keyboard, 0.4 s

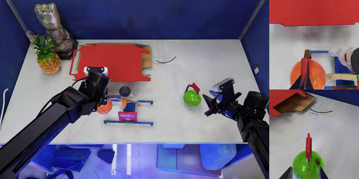R 293 693 399, -46 43 78, 86 0 51, 30. L -126 652 381, 4 78 62, 100 -1 -5, 4. Camera 846, 0 85 52, 100 0 0

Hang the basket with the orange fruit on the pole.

R> x1 L> d5 f1 x4
